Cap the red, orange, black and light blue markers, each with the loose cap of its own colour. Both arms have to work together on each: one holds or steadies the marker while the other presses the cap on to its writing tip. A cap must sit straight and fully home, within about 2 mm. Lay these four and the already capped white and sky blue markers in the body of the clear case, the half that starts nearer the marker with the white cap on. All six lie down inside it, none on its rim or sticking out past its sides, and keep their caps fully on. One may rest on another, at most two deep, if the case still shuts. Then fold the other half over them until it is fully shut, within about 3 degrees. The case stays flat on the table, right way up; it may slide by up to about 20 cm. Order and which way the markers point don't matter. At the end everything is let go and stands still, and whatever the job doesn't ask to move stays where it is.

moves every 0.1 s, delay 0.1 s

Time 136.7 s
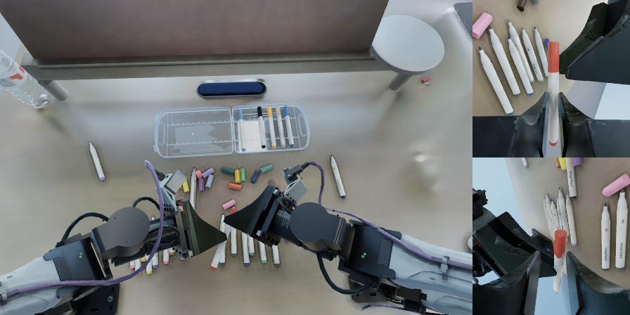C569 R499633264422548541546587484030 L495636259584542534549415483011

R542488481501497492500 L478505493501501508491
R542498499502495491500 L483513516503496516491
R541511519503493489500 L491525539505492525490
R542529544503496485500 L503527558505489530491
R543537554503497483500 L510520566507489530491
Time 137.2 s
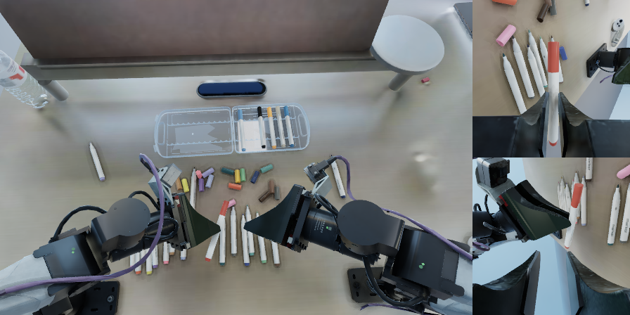C569 R511623266418545537545589492030 L493639268572555542565426486011

R542539554503496483500 L511513565508490528491
R540538554502495484500 L509514562507490528491
R539529556503495487500 L506516557505491528491
R537521559504495489500 L504517553504491528491
R537518559505494489500 L502516549503492527491
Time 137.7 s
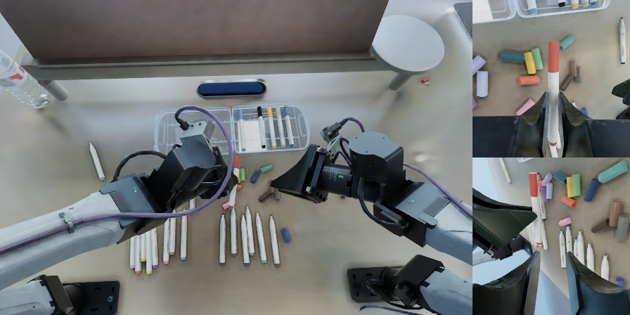C569 R524636287425556536557582493030 L501641293549567555584446490011

R539520557504494489500 L501516545502492526491
R540523555503495489500 L499516541500493525491
R542525553502495489500 L498517539499493524491
R542524552501496489500 L496517534498493523491
R543523552501496489500 L495517531497494523491
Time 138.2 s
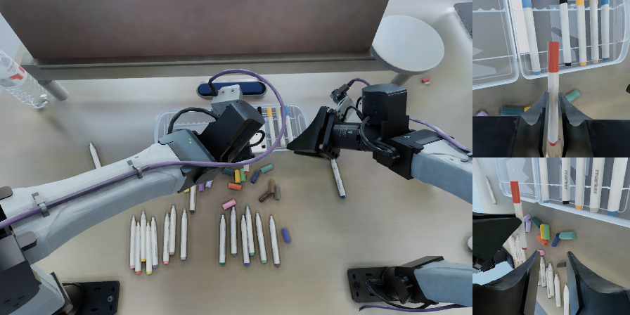C569 R537642313428560535565576502030 L508643315525573563595469498011

R540519552502498490500 L493517526497495522490
R538517551503500492500 L492517524496495521491
R530519533500501493500 L490519520496495520491
R525523517497502495500 L491519518496496519490
R519521503494503495500 L491519514495497517491
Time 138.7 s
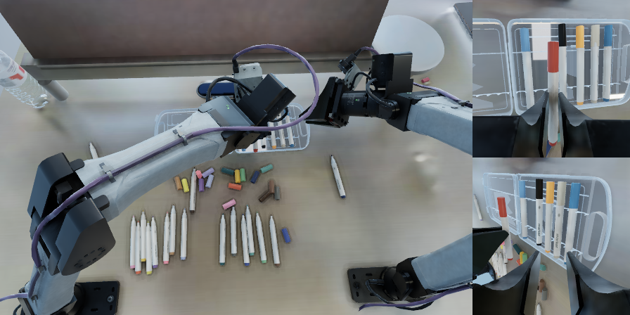C569 R545645332430560538568572511030 L513644328509575566599484505011

R517517501494504496500 L492518512495498515490
R517514501494504496500 L493518510496498512490
R517513501494504496500 L494520508497499510490
R517513501494504496500 L491526501495499510491
R517513502494505496500 L489529497494500510491
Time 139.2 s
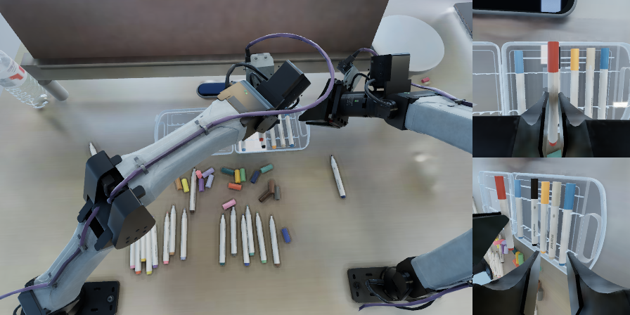C569 R546647332430561537568572511030 L516646334503575566599489507011

R514512501495504497500 L487526495494500509491
R509508501496503497500 L488521495495500508490
R505505501498502497500 L489516497496500506491
R503502501499502498500 L490515497497500506491
R503502501 L490515497497500506490
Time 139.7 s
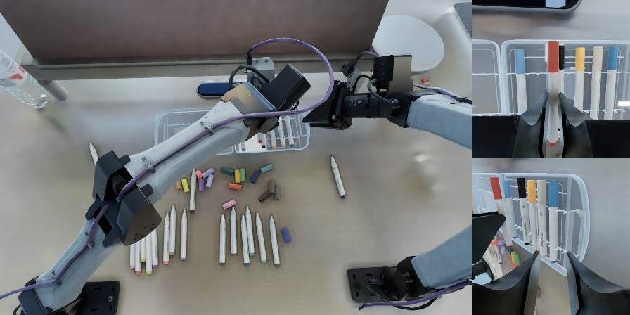C569 R549649332432564536570571506030 L515648334501576565599492508011

R502501501 L490516497497500506490
L491515497497500506491
L492515497497500505490
L494512497497500504491
L497506497
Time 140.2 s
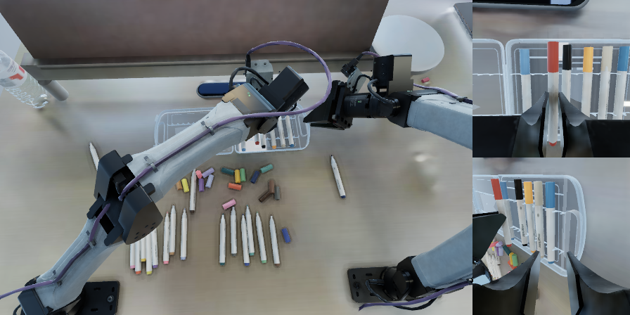C569 R549650332433565537571570506030 L513652334497577563600497508011

hold
L501498500
L501497500
L501497500
L501497500
L501497500
L501497500
L501497501
L502496501
L502497501
L502497501
L502497501
L502497501
L502497501
L502497501
L501504500500500500490
L500512500499500502490
L499515500
L499518499498500502490
L499517499498500502490
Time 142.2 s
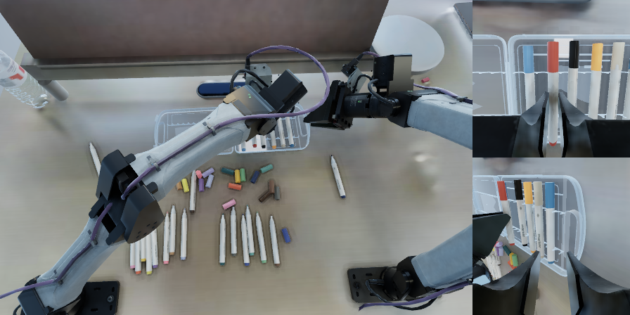C569 R549650332433565537571570505030 L512653333496578562600498508011

L499517499498500502490
L499517499
L499515500
L499514500
L499512500
L500507500
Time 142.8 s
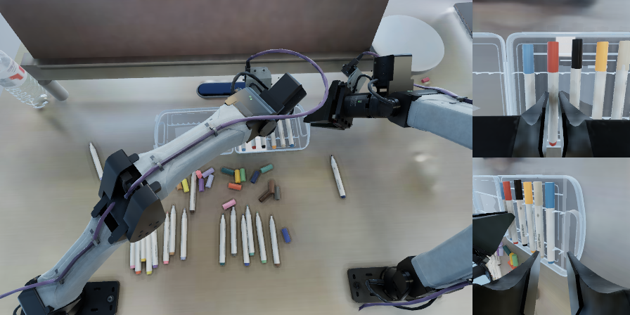C569 R549650332433565537571570505030 L512657333495579561600501508011

L501502501
hold
hold
L501501501500500500515
L501501501500500500515
L502483502502500497512
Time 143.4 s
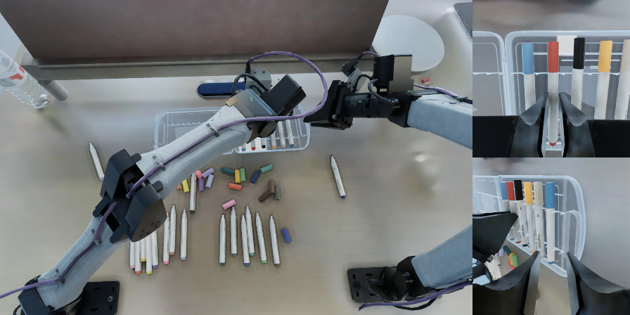C569 R549650332433565537571570505030 L512658333494579561600501508024

L503462502505500494500
L500444503508501491500
L497426504511502488500
L486425504511502488500
L479431506511502488500
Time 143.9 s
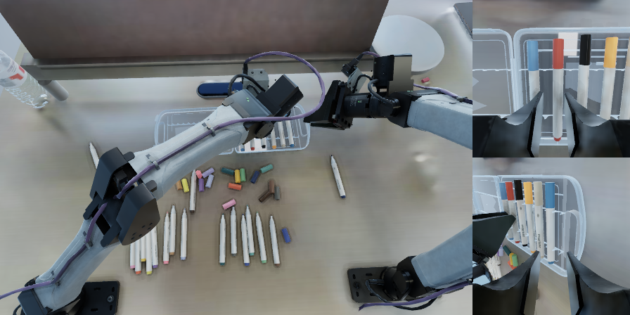C569 R549650332433565537571570505030 L509652332496578563600499507024

L468449504508502491500
L462466502506503494500
L455475499505504495500
L451474497505505496500
L445471497506505495500
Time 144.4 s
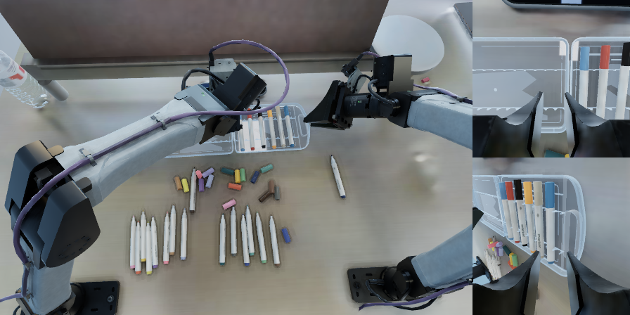C569 R549650332433565537571570505030 L487648330494578563600501508024

L442468499507505495500
L438472498506505495500
L438477497505504496500
L447487499506503496500
L457494501506501496500
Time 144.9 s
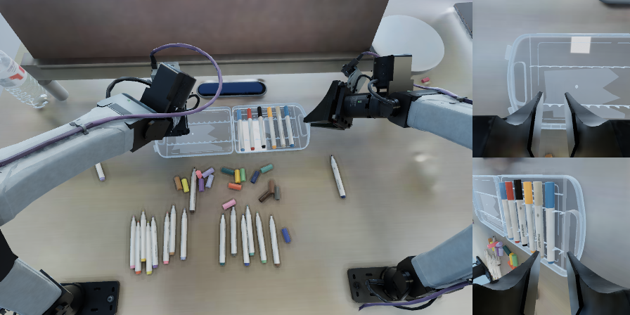C569 R549650332433565537571570505030 L457648327491578562599503510024

L479501499505502496500
L494505496503503496500
L505496498504504496500
L509489500505504495500
L510486502505504495500
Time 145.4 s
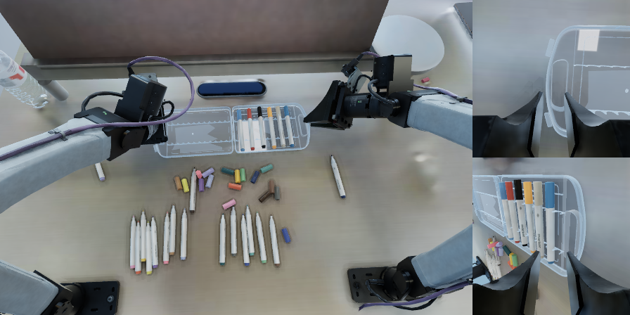C569 R549650332433565537571570505030 L448654326490579561599505511024

L509486500504503495500
L508487499504503496500
L508487499504503496500
L507486499503502496500
L505486501503501497500
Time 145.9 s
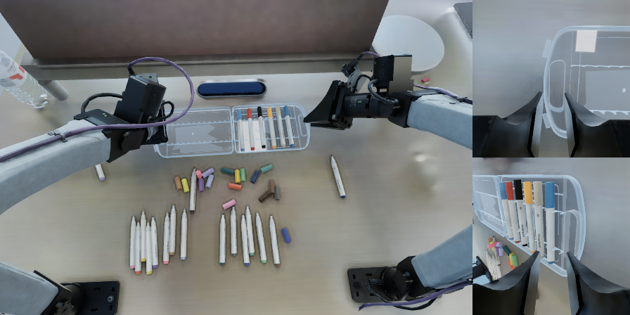C569 R549650332433565537571570505030 L449653326492578562600503509024

L504490502503501498500
L503496501
hold
hold
hold
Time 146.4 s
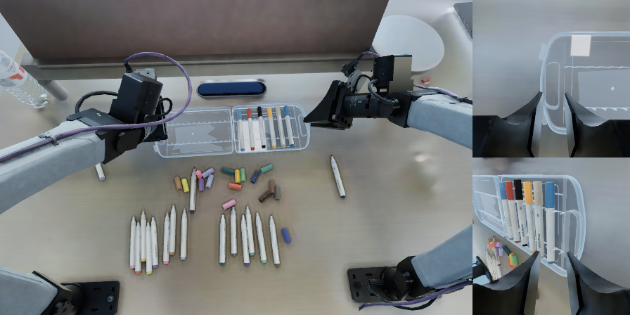C569 R549650332433565537571570505030 L450650326494576564600500508024

hold
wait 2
R499507501501500500470 L499501500499500500536
R498514502502499500470 L499501500500500500536
R499518501502499500486 L499501500500500500522
R499520501
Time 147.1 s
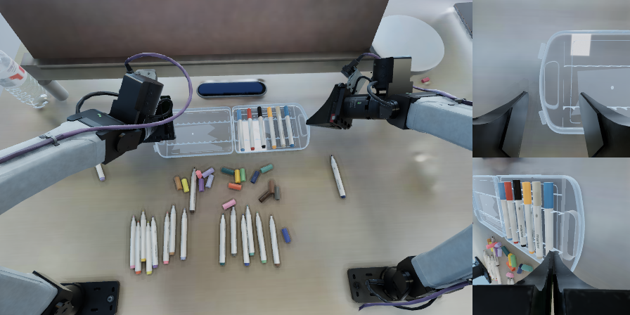C569 R549651332433564538571570507000 L450650326494577564600501508060

R499520499499500499500 L500508502
R499519498 L501517504502500499500
R499515499 L500523501500500499500
R499512500 L498527498498500500500
R499510500 L499522500
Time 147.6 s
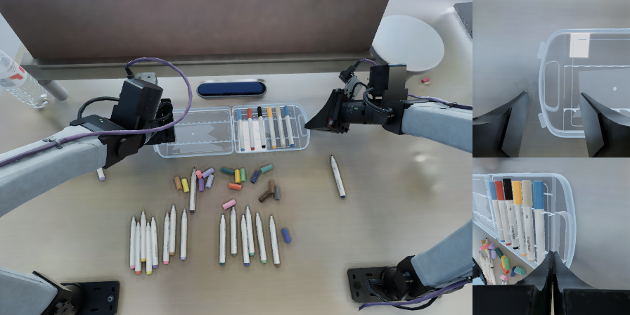C569 R549655331433564538571570507000 L450653326496575565600499508060

R499509500 L500518500
R499509499 L500515500
R499510499 L499514499
R499509499 L498514499497499502500
R499506499 L498515498497499502500
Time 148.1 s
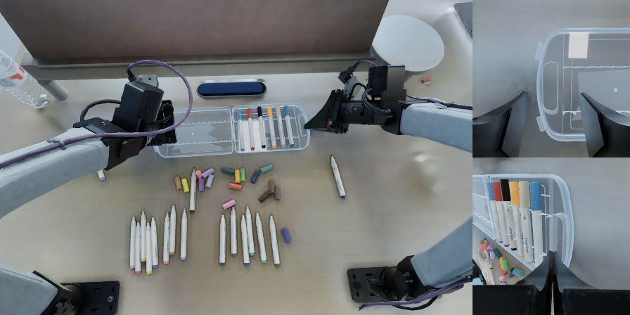C569 R549656332433564538571571506000 L451655326496575566600499508060

R500503499 L498513498497499502500
R500503499 L498507499
R501503499 L499502500
R501503499
R501503500
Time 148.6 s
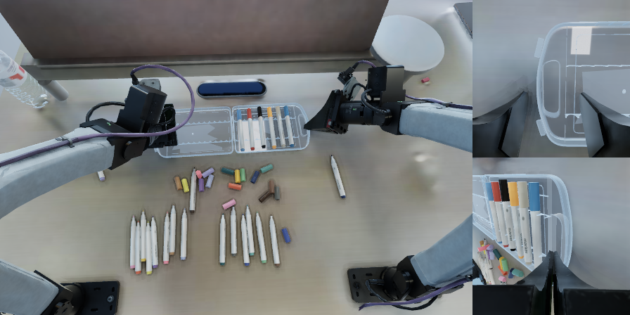C569 R549656332433564538571571506000 L450658325495577563600501508060

R501503500
R501503500
R501503500
R501503500
R501503500
R501502499
R501502499
R501502499
R500502499
R500502499 L500499501500500499460
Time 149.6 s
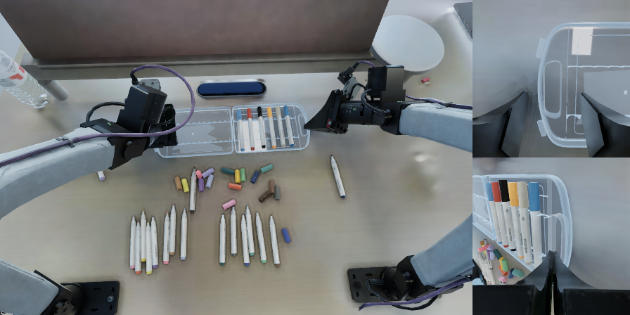C569 R549656332433564538570571506000 L450658326494577564600501508060

R500502499 L500499501500500499460
R500502499 L490495492496499510460
R501502499 L480491483492498520471
R501502499 L479479484492497527471
R501502499 L481472484492498532471
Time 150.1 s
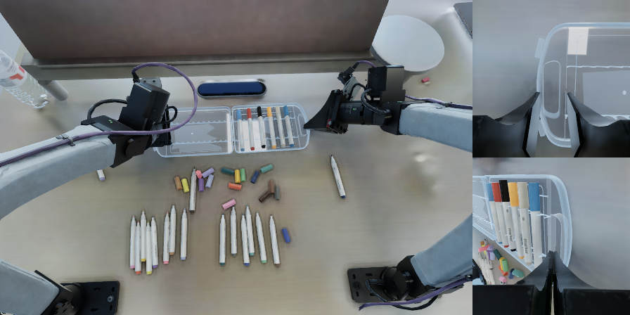C569 R549656332433563538570571506000 L450654325488577563599508509030

R501502498 L487469487493498531490
R501502498 L492468491494499530490
R501502498 L496472493495500525490
R501502498 L499476495496500521490
R501502498 L502481497498501514490
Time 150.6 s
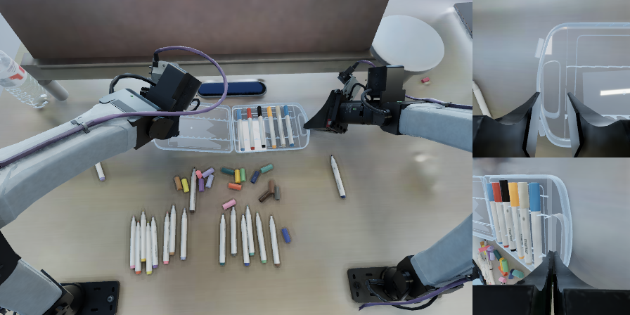C569 R549656332433563538570571507000 L453641326468572561593535508030

R501502498 L505483499500501510490
R500502497 L503489499500501506490
R500502498 L501492498500501505490
R500502498 L501494498500501503490
R501502498 L501494498
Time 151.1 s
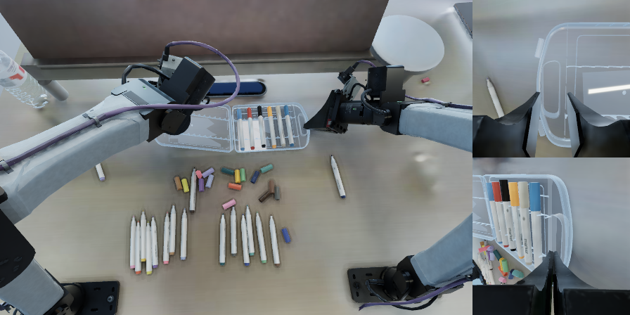C569 R549656332433563538570571507000 L454639327464570561591540508030

R501502498 L500494498
R501502498 L500494498
R500502498 L500495498
R500502498 L500496498
R501502498 L499498499
R501502498
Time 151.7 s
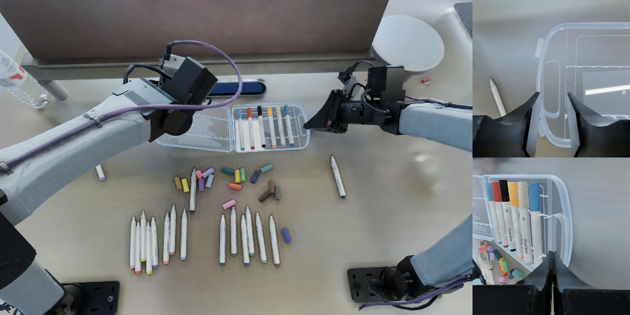C569 R549656332433563538570571507000 L454637326463569562590542508030

R501502498
R500502498
R500502498 L500500500499500500540
R501502498 L500500500500500500540
R501502498 L509492500500502487540
R501502498 L516487499500504475520
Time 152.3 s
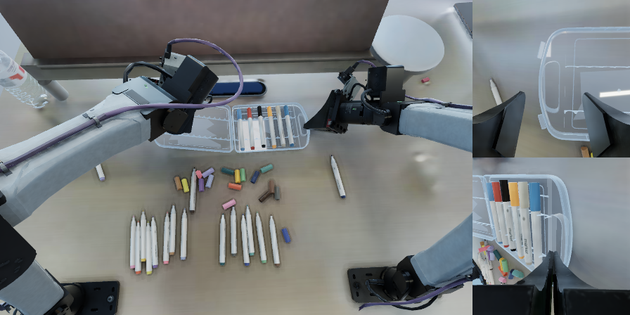C569 R549656332433563538570571507000 L455636327464569562591541507071

R500502498 L517475496501505463516
R500502498 L515461496503504453508
R501502498 L515450503508504447500
R501502498 L519447509511505443500
R501502498 L516466507510507443500
